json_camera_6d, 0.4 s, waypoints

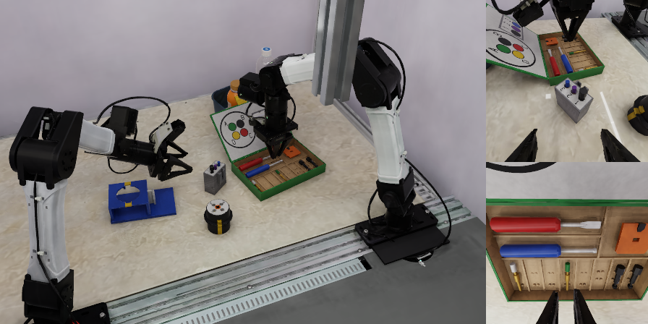R 88 -22 1324, 3 78 62, 84 -36 41, 17. L -148 -1 1262, 86 19 47, 27 61 -74, 60. Camera 909, -1 -77 -64
{"right": {"position": [0.088, -0.022, 1.324], "rotation": [-0.546, -0.509, 0.666, 0.837, -0.361, 0.411], "gripper": 0.017}, "left": {"position": [-0.148, -0.001, 1.262], "rotation": [0.425, -0.771, -0.475, 0.274, 0.610, -0.744], "gripper": 0.060}}

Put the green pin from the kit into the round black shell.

{"right": {"position": [0.093, -0.017, 1.325], "rotation": [-0.538, -0.482, 0.691, 0.841, -0.355, 0.408], "gripper": 0.016}, "left": {"position": [-0.148, -0.001, 1.262], "rotation": [0.425, -0.771, -0.475, 0.274, 0.610, -0.744], "gripper": 0.060}}
